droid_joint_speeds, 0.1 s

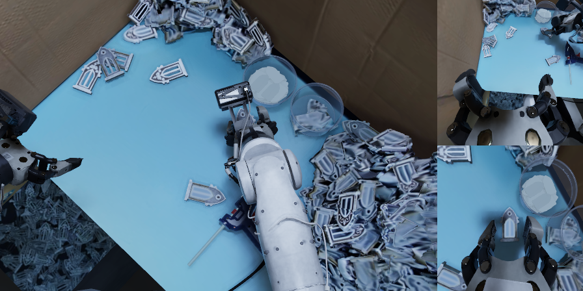R joints -49 -96 53 -53 -83 -3 40, 569 62 34, 60 36 -71, 61 -79 11, 60. L joints 110 -81 -123 -133 51 -30 -61, 348 351 208, 77 -21 -60, -26 -97 0, 120. Camera 202 -20 1022, 28 11 -95, 37 -93 0

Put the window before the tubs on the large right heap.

[-0.01, -0.01, -0.01, 0.04, 0.00, 0.01, -0.03, 0.50, 0.00, 0.00, 0.00, 0.00, 0.00, 0.00, 0.00, 0.00]
